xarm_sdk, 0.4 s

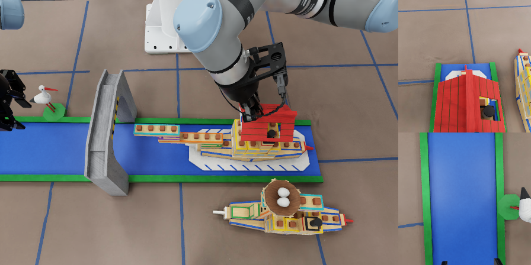R 510 -395 216, -1 1 -100, -100 7 1, 57. L 548 182 258, 4 51 -86, 100 -9 0, 10. Camera 845 -9 791, -42 7 -91, 8 100 5
right.set_servo_cartesian([509.7, -394.7, 215.7, 179.6, 0.5, -94.3])
right.set_gripper_position(554)
left.set_servo_cartesian([547.7, 181.9, 257.6, -179.8, -30.9, 84.7])
left.set_gripper_position(97)

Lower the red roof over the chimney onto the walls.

right.set_gripper_position(556)
left.set_servo_cartesian([548.8, 181.7, 240.8, -179.8, -31.0, 84.8])
left.set_gripper_position(3)
